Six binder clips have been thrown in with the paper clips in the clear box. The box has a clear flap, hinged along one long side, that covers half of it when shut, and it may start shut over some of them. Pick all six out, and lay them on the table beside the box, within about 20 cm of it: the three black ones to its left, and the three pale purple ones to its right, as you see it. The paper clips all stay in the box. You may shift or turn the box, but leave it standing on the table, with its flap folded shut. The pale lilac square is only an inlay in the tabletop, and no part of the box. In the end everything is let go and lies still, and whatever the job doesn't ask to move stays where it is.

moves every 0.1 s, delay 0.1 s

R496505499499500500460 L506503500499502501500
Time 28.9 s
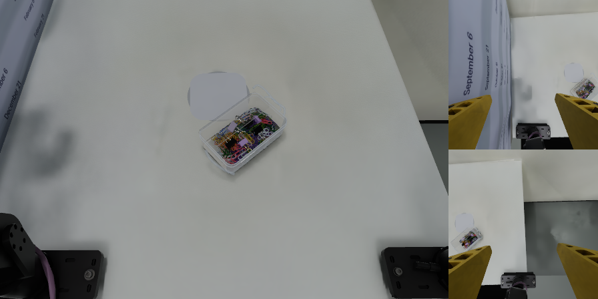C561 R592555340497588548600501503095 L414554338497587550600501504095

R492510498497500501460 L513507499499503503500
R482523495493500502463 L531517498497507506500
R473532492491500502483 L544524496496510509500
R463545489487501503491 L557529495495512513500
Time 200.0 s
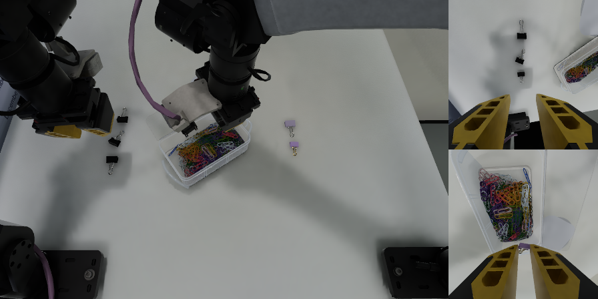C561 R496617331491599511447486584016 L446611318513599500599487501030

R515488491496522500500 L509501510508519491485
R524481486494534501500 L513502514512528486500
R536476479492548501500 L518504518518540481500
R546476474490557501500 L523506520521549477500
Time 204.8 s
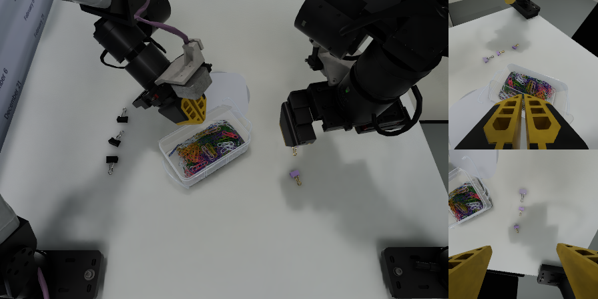C561 R537601315494599516598503519094 L489615325562568461449498414003

R518480506507515497500 L499523506514502515500
R511486505506509498500 L497520512513501511500
R506487506506505500500 L497512514511500507500
R503487507506503500500 L498509514510500505500
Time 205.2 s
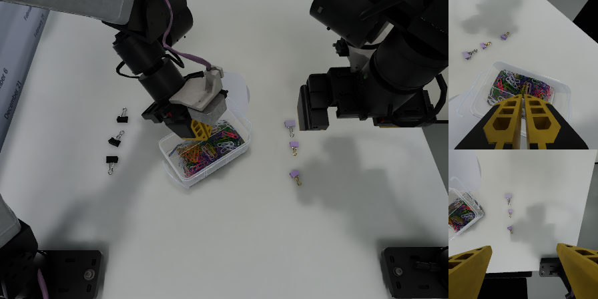C561 R542598315500598518600499504094 L490620322552577462446496416003

R502487508506502501500 L498503514509495506500
R501487508506501501500 L497498514509490506500
R501489506505501501500 L494484514507476508500
R501494504504500500500 L491471514505463509500
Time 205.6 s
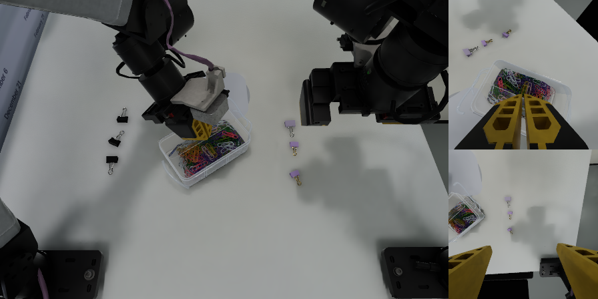C561 R542596316500598521600500502094 L489620322551579466451494413003

R501498502 L481462513504448510540
L472460513503438511540
L457469511500431511540
L447477512499428511540
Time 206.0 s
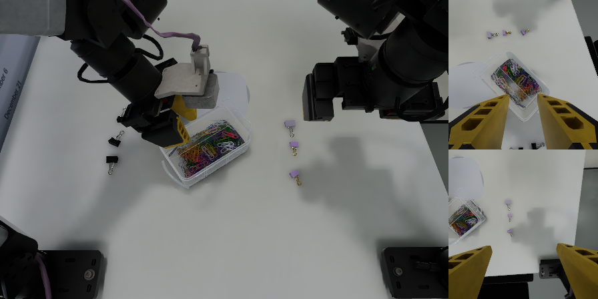C561 R543595317501597523600499502094 L483609319553584489494491401047

L439482513498426512540
L435483513498425512524
L432482510498425512509
L428483506497424512500
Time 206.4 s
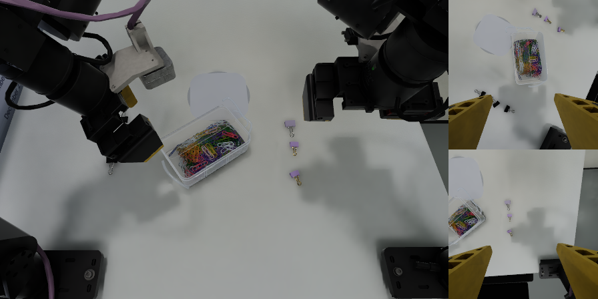C561 R543595317501597523600499502094 L466602318541590518559489420093

L430484504497428512500
L433485503498433512500
L448484506501448511500
L460482510505461509500
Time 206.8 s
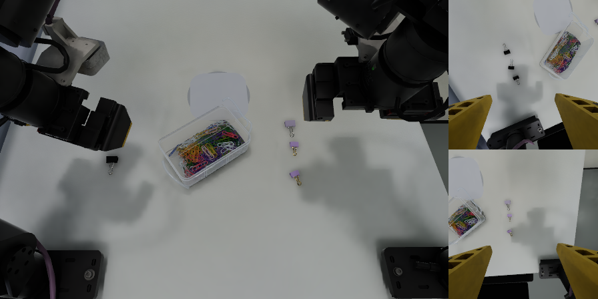C561 R543595317501597523600499502094 L448600314515595527596493473094

L475483512507475506500
L483485514508484505500
L489485515509491504500
L492485517510494503500
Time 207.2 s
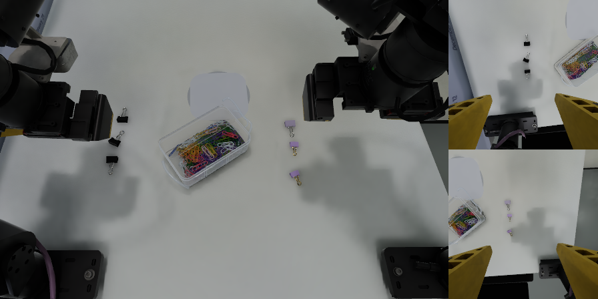C561 R543595317501597523600499502094 L442599313504597525600497496094

L493486517510495503500
L493486518510496503500
L494487516510497502500
L496491513508498502500
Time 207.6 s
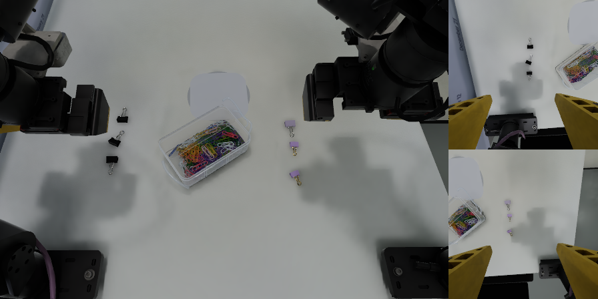C561 R543595317501597523600499502094 L441597315501596528600499499094

L498495508505499501500
L500498504
L501500502
hold
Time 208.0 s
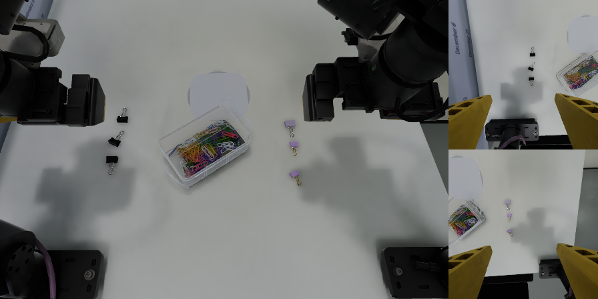C561 R543595317501597523600499502094 L440596317499594534600501501094

hold
hold
L501501499
L501501499
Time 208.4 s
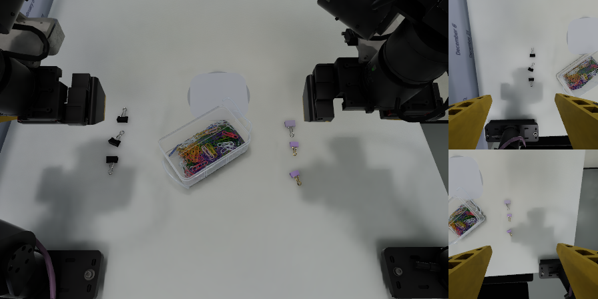C561 R543595317501597523600499502094 L440595318499594535600501501094

hold
hold
hold
hold
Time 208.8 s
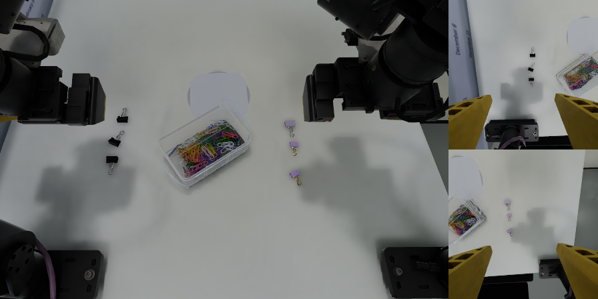C561 R543595317501597523600499502094 L440596318499594534600501501094

hold
hold
hold
hold
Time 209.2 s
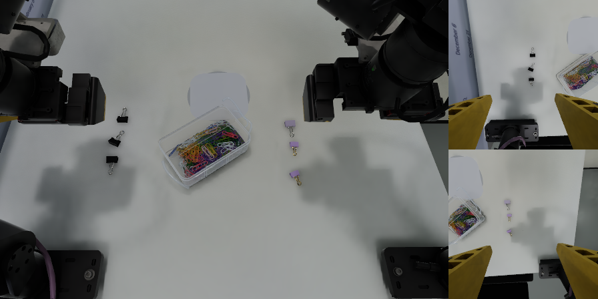C561 R543595317501597523600499502094 L440596318499594534600501501094

hold
hold
hold
hold
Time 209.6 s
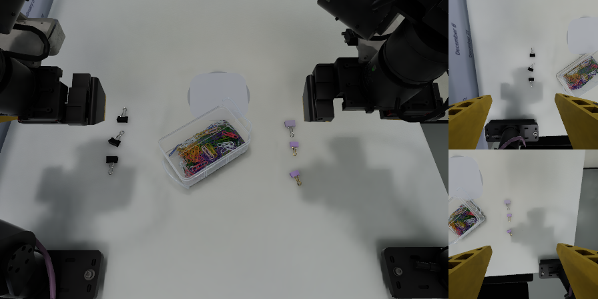C561 R543595317501597523600499502094 L440596318499594534600501501094

done
